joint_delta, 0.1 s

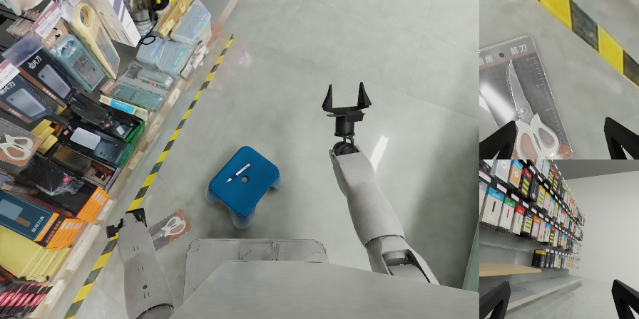R joints -3 -13 8 66 0 54 -8, 642 -272 526, 84 8 54, 0 -99 15, 89. L joints -16 -5 33 -75 74 8 -46, 239 476 146, 9 27 -96, 95 25 16, 76. Torso joints -614. Base. Camera 164 61 1156, 34 0 -94, 1 -100 0

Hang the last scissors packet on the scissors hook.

L508504491527566482494501 B500500500
